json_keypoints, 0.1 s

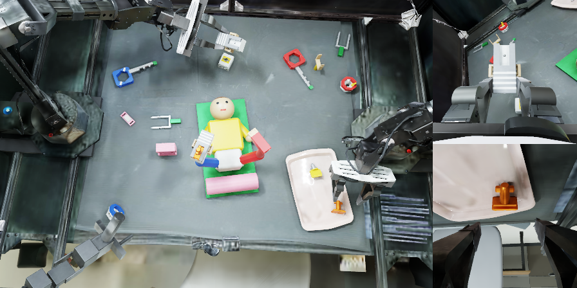R -184 -326 63, -53 6 -85, -9 -100 -1, 55. L 225 24 149, 1 -85 -52, -84 28 -47, 31. Camera -292 25 909, 28 0 -96, 5 -100 1
{"right": {"points": [-120.2, -333.5, 164.7, -180.0, -288.9, 63.4, -187.1, -363.9, 62.6]}, "left": {"points": [223.3, 126.4, 211.5, 203.6, 31.1, 136.8, 246.3, 17.0, 161.0]}}

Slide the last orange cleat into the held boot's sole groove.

{"right": {"points": [-124.5, -331.8, 156.3, -183.0, -292.1, 53.8, -190.0, -358.5, 53.8]}, "left": {"points": [223.3, 126.4, 211.5, 216.7, 26.7, 144.2, 233.4, 21.2, 153.7]}}
